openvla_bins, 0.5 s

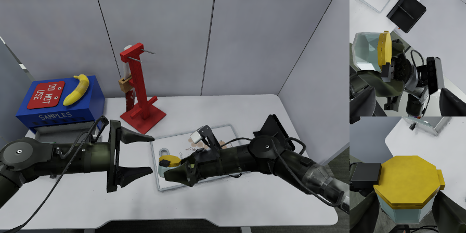R -4 137 481, -88 28 38, 36 -13 92, 51. L -60 82 418, 91 3 42, 11 -98 -15, 65. Camera 699, -2 -63 -78

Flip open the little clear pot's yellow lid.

128 128 128 128 128 128 105 128 128 128 128 128 128 167
